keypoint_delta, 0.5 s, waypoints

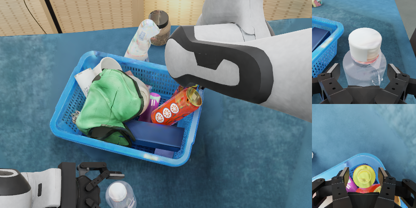R 100 653 413, -11 99 7, 71 13 -69, 49. L -77 670 115, 82 56 10, 12 0 -99, 78. Camera 784, 0 89 46, 100 0 0

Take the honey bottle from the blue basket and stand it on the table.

R500498498535505467466493535 L500499499498502504499502495
